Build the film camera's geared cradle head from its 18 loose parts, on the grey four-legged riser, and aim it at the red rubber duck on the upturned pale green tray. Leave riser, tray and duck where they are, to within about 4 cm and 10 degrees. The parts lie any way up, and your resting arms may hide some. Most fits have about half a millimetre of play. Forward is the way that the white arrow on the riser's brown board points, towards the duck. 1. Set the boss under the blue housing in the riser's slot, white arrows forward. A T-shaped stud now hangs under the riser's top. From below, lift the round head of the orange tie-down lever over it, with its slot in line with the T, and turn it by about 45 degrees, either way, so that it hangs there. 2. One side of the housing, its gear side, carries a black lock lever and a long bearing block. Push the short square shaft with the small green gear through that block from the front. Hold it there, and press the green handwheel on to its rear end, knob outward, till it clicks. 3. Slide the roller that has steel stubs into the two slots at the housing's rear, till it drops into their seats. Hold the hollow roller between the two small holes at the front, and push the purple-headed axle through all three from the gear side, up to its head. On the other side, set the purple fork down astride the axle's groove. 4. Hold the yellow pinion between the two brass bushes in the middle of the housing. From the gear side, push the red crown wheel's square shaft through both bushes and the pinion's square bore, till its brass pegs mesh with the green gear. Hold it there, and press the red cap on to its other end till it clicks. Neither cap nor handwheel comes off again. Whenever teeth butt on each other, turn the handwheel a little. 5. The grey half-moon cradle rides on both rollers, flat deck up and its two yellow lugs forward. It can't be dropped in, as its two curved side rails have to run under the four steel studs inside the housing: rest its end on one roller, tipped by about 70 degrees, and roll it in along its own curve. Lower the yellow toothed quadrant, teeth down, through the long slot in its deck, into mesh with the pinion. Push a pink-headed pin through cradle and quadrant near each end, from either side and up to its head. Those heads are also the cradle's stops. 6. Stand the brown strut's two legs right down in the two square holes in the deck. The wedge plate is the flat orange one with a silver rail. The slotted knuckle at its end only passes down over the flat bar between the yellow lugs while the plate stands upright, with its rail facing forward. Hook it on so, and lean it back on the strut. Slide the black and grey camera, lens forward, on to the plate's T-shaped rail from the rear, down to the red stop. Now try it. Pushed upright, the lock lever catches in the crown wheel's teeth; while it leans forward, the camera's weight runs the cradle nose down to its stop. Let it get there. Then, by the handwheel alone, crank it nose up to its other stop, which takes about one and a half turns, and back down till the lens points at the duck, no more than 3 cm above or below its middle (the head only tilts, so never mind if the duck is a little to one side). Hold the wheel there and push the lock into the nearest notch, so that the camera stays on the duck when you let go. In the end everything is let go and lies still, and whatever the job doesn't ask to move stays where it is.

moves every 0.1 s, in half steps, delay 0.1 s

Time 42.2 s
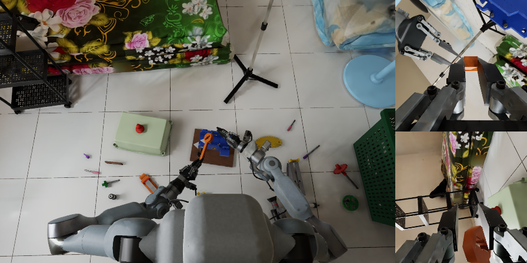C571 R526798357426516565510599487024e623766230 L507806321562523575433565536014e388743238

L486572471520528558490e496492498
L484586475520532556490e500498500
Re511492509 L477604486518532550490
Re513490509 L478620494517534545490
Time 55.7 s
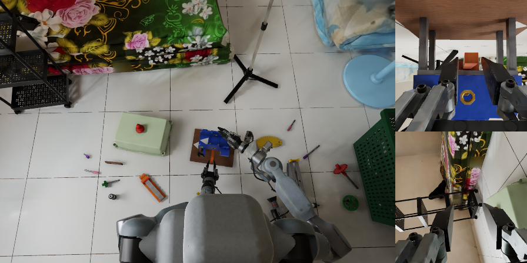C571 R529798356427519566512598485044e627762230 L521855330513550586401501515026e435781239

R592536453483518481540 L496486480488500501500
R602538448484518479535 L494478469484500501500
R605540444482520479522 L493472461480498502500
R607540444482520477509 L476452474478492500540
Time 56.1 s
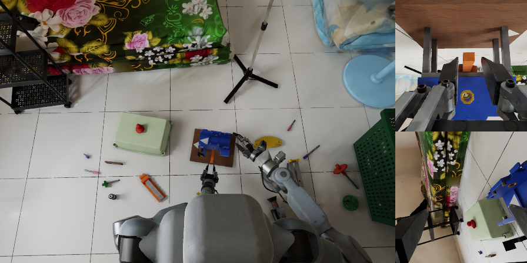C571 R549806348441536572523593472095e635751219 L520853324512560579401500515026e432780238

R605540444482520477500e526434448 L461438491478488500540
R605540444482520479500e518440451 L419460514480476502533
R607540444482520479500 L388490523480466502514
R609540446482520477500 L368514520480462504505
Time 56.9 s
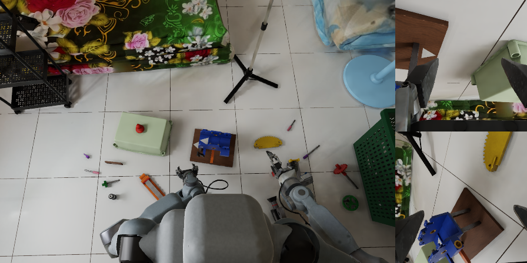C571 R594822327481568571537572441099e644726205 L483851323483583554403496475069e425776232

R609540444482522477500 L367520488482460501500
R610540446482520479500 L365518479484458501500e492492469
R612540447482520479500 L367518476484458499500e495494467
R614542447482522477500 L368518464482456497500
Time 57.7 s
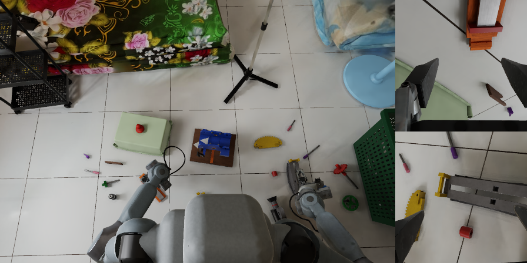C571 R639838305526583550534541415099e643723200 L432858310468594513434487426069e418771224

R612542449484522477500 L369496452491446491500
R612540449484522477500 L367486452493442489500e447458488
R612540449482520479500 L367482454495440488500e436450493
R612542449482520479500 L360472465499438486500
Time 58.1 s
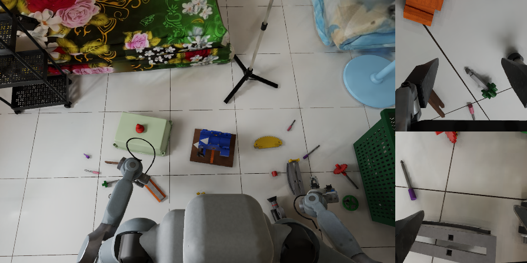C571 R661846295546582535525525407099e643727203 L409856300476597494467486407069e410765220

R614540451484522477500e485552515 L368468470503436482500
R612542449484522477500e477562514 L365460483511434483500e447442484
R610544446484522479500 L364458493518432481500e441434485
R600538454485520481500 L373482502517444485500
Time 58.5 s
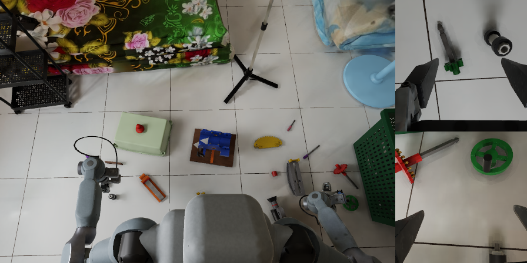C571 R684854284563576517514510402099e641736207 L385850297495600493510493401069e402757217

R589536459485518483500 L399510508517454485500
R562534475491510489500 L450532504511474491500e487488511
R543532489496504496500e481536513 L482542501502490498500e481482513
R520520496e486522503 L497530492
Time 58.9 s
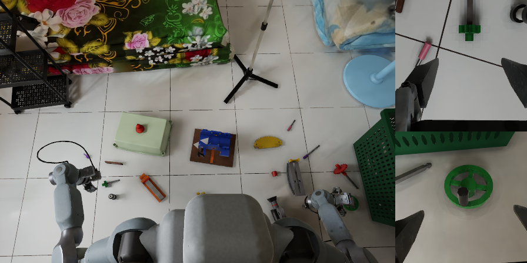C571 R699861278571570505506501400099e638744212 L369852298504600503535501406069e398752218

R508508495 L500510496
L498498506
L498498506
L498498506
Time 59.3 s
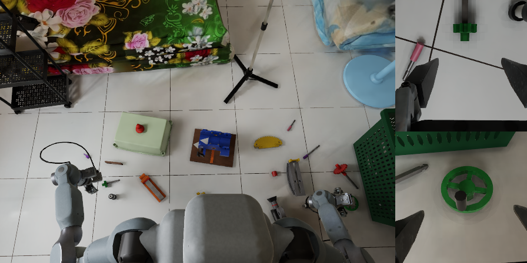C571 R701863278571570505505501400099e637746213 L369855297504600501535500406069e397751219

L498498504
L498498504
L498498504
L498498504
L498498504
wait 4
R520516502 L504524502500500500463
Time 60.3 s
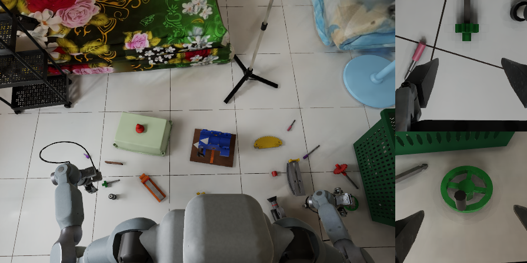C571 R701863278571570505505501400099e636747213 L369854298504600501535500406069e397752219

R538530501 L510548505498500500463
R531522494 L514540497498500498473
R527520494 L512534499498500498491e497500516
R528524500 L508536503e496500520
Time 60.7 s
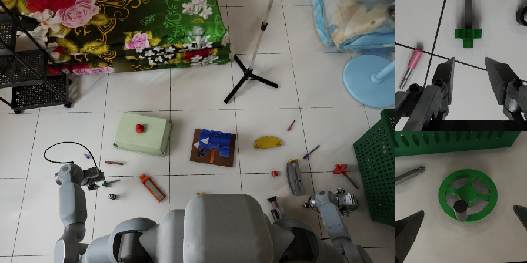C571 R706867278571570505506501400099e635750215 L370861299504600501535500406034e398754222

R528520496500502500500 L506536498
R524518496 L506532496
R518518497 L506528498
R514516497 L506524496498502498500
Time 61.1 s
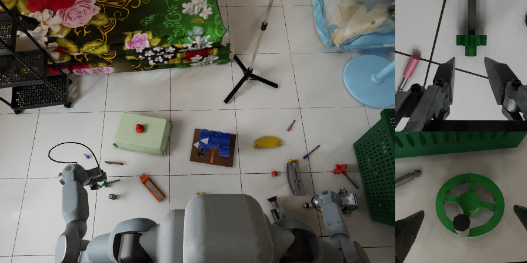C571 R711871278571570505505502400099e634753218 L370867299504600501535499406033e398755225

R512510497 L504516498
R510508499 L504516498
R508510499 L504516498
R508510499 L506516498
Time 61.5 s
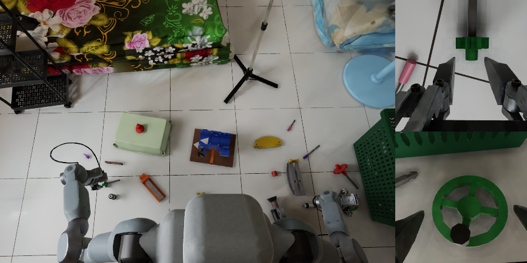C571 R714873278571570505505502400099e633755221 L371870299504600500535499406033e399756227

R508508497 L504514498
R508506499 L506514498
R504504500498502500471 L504510496500500500468
R500502500498502500471 L504504498500500500468
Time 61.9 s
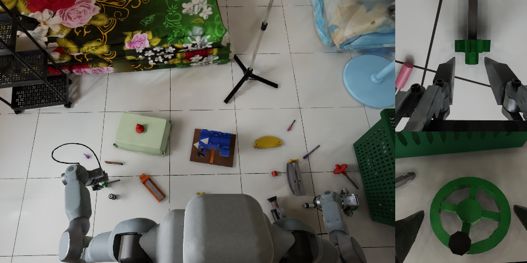C571 R715875278571570504505501400096e632756222 L371872299504600500535499406027e400757227

R498502500500500500479 L504502498500500500480
R498502496500500500488 L504502496500500498487
R498502496500500500488 L504502496498500498487
R498502496500500500488 L502502496498500500487
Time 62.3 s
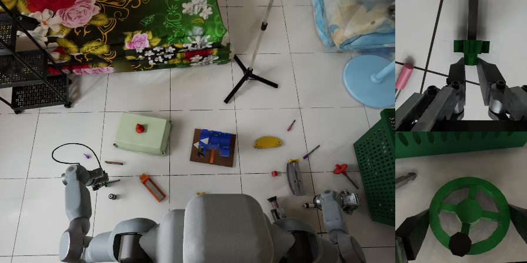C571 R715875279571570504504501400084e632756223 L371873299505600500535499406014e400757227

R498502496
R498502496 L504502500
R498502496 L504502500
R498502496 L504502500
R498502496 L504502498
R498502496 L504502498
L504502498
L504502498
L504502498
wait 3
R486488499 L500484498
R474476498 L500466498
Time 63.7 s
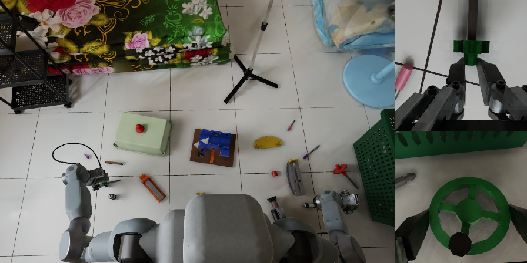C571 R715875278571570504504501400084e632755222 L372872299505600500535498406014e399757227

R453452516504496506490 L508422507502502500490
R437432531507494511490 L517390515504504500490
R414432547513490519490 L546388528508508503490
R393444556514490527490 L574398532510510503490e467440459
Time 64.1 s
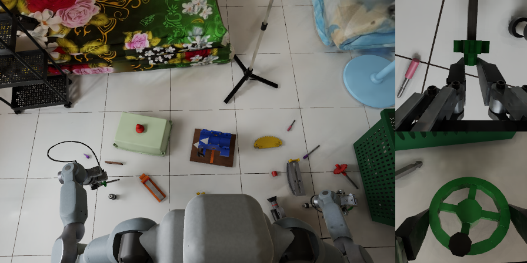C571 R703867279566575506505504400084e636748214 L375857299505600500534498406014e396751221

R389450558514490529490 L602412534512514499490e468442469
R389454560516488529490e501470462 L604424534512518501490
R389458558516488529490e495480463 L618438535512516501490
R388462553516490529490 L617442539512516501490e486478505
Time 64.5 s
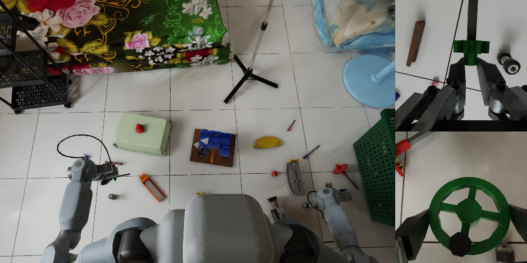C571 R679859288546587517509514401084e638739205 L394841305505600507527506404014e392743215

R389462558516490529490 L625450538512516499490e483478517
R387464557516490531490 L622456536512516501490
R389466558516490531490 L627460540512518499490
R389468556516492529490 L631462544512518499490
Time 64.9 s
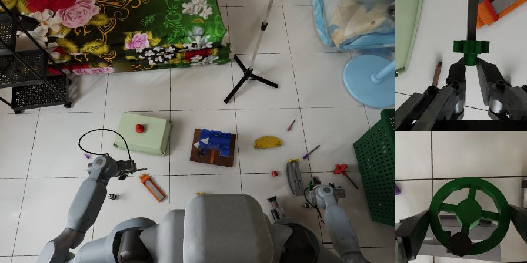C571 R654853298523593528510526404084e637737200 L418832312505599515518513403014e390742218

R389468556516492529490e479522488 L631466542512516499490e506526551
R385470557516490531490e479528492 L633468540514516497490e512532555
R389470562516490531490 L631472542514516499490
R389470562516492531490 L633476540512516499490
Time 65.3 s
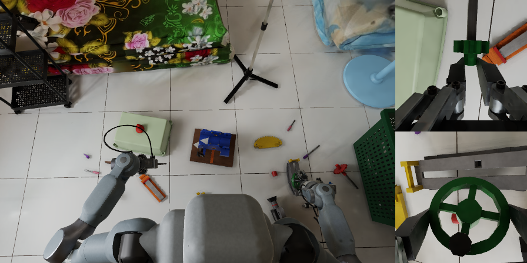C571 R630849307498593537508537408084e633741198 L444827320507597522508522403014e393749227

R387474559516492531490 L633478542512516499490
R385476557516490531490 L631480542514516499490
R387476557516490531490 L633484540512516497490
R389480558516492531490 L631488538512516499490
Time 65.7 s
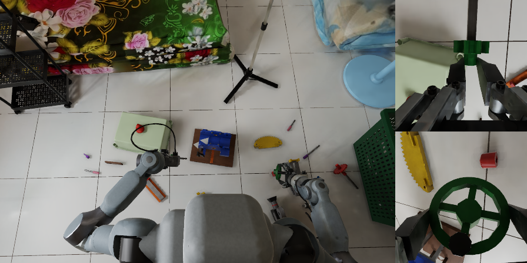C571 R605844317474585545504548412084e630747200 L470824327510595530498530405014e403760240

R389484556516492531490e462556521 L627494540512516499490
R387486555516492531490e456562525 L627500538510516499490e592558549
R387488557516494531490 L615512539510514501490e600556536
R387490557514492531490 L614524533508512499490
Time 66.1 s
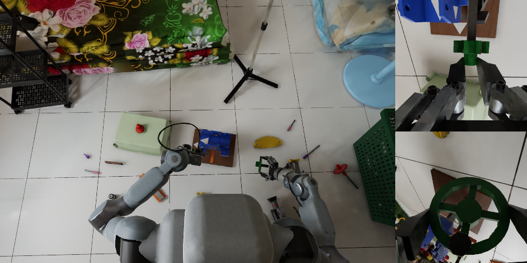C571 R581842326452571551496556418084e623757204 L496823335514592537488539409014e418771251

R400504550512492527490 L566544525506506500490
R416514546510494523490 L527560518
R443520532505498510490 L499552510e541522469
R464518527 L500534502e541522465
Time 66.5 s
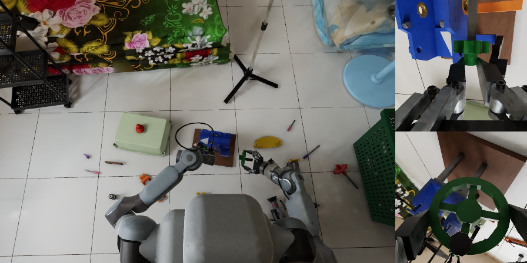C571 R560843334437557553489561421084e615767211 L509831341516590541484543411014e430777253

R484506519 L498516500
R499498512 L494506504
R507498509 L496500506
R507498509 L496500504
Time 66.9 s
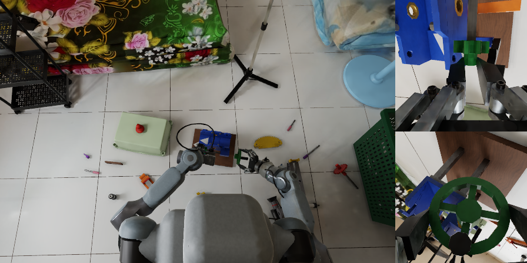C571 R556845336437556553489561421084e612769214 L509834340516591540484542411014e434780249

R507498509 L496498504
R507498509 L496498504
R507498509 L496498504
R506498506 L496498504
R504498504 L496500504
L498500502
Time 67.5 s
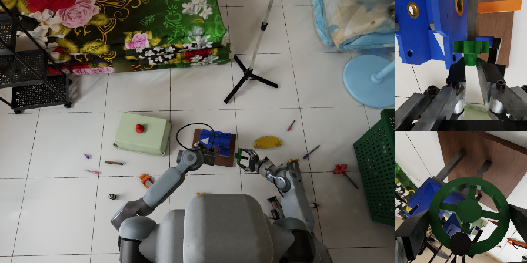C571 R557845337437557553489561422084e613769214 L509834340515590540484542411014e434780249

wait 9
L498504502
L500510504
L500514504
L502514502e521510486
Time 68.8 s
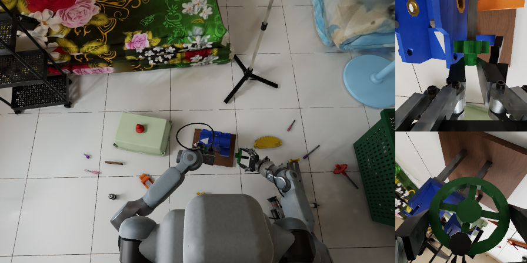C571 R557845337437557553489562422084e613769214 L508835341515590540484542411014e434780249

L504514502498502500490e525510484
L504516498
L502514500
L506512498500500496490
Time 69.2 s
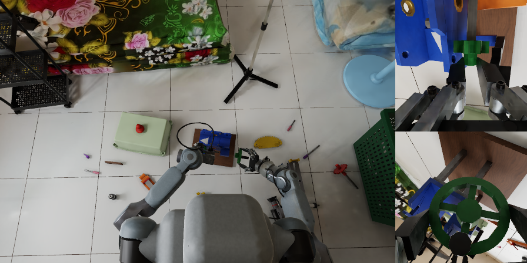C571 R557845337437557553489562422084e613769214 L508838342515591539483542411014e437781247

L510510499499500492490
L510510499499500490490
L510510499499500488490
L508512499497500486490
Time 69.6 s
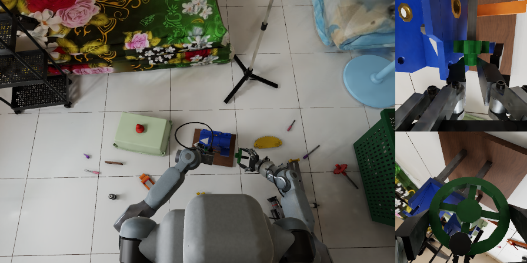C571 R557845337437557553489562422084e613769214 L510840342522590539485542411014e437781245

L504512498497498486490
L502514500499498488490
L506510498499500490490
L506506498498500494490
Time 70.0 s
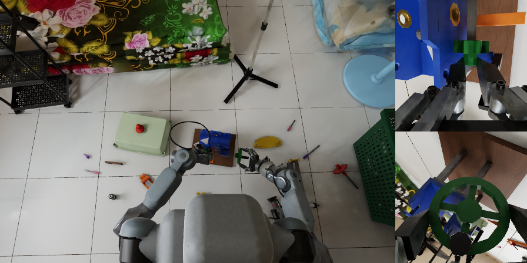C571 R557845337437557553489562422084e613769214 L512842342529588538489542410014e437781242

L508504499
L510502499
L508500499
L506500498
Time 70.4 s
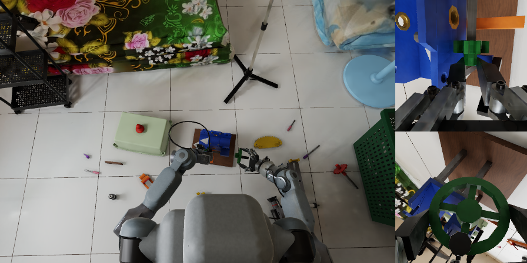C571 R557845337437557553489562422084e613769214 L512843341530588537490542410014e438782242

L504500500
L504500500
L504500498
L504500498
L504500500
L504500500
L504500498
L504500498
L504500500
L504500500
L504500498
L514500497
L524500496
L530500496
L530498496
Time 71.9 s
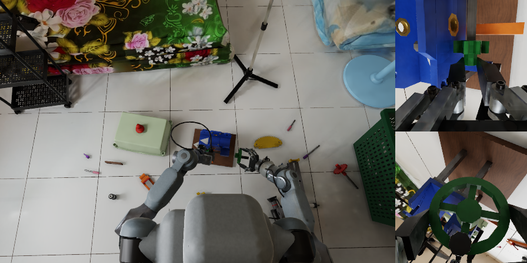C571 R557845337437557553489562422084e613769214 L515843341530588537490542410014e439782242

L530498496
L532498497
L532498497
L530498496e507500513
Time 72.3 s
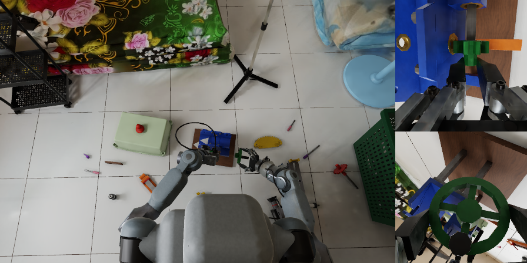C571 R557845337437557553489562422084e613769214 L519843340530588537490542410014e442783243

L530498496e503500512
L533496495
L535496493
L539498491
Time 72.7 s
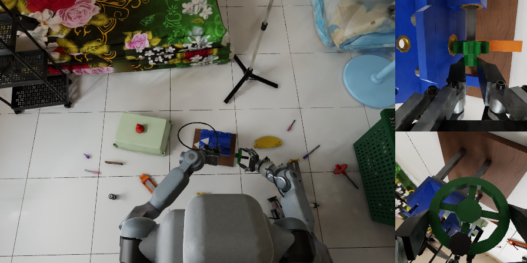C571 R557845337437557553489562422084e613769214 L521843341528588538491542410014e442783245

L541498491
L543496489498504496490
L500500500500500500490
L500500500
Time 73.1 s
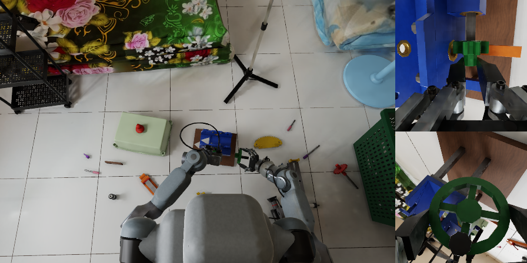C571 R557845337437557553489562422084e613769214 L523843340529588538490542410014e444783245

L494502502
L510500497
L508500499
L506500498
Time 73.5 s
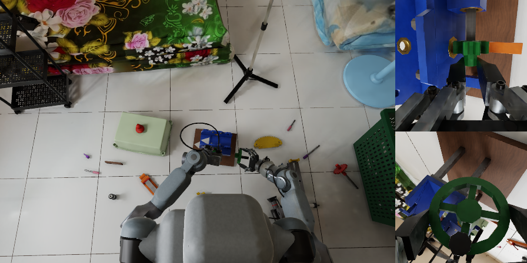C571 R557845337437557553489562422084e613769214 L522843341527588539491542410014e444783245

L516500497498502498490
L526502496496502500490
L535504495494502500490
L539504495
L500500500500500500490
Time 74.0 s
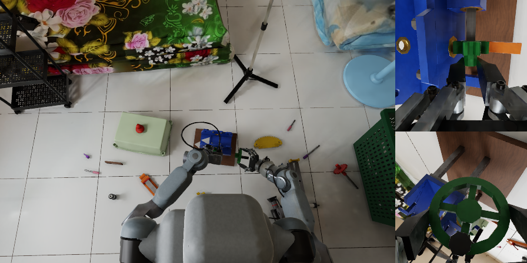C571 R557845337437557553489562422084e613769214 L523843341526589537491540409014e445783247

L500500500
L502502500
hold
L494504500496500500490
